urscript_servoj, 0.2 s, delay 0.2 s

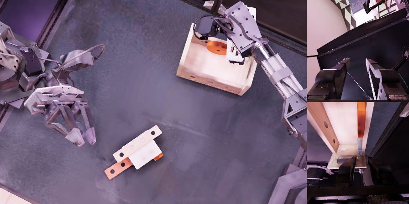R joints -37 34 -22 -14 91 -45, 324 -139 108, 5 -34 -94, 99 16 0, 26. L joints -3 -33 44 47 -29 -113, -97 96 431, -38 -91 18, 32 -31 -90, 33. Camera -109 -52 1212, 16 8 -98, 43 -91 0
servoj([-0.6436, 0.5968, -0.3802, -0.2527, 1.5869, -0.7897]) # right
rq_move(139) # right
servoj([-0.0454, -0.5837, 0.7706, 0.8283, -0.4997, -1.9737]) # left
rq_move(108) # left

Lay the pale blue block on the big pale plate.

servoj([-0.6431, 0.6102, -0.3213, -0.2546, 1.5300, -0.7638]) # right
rq_move(141) # right
rq_move(104) # left
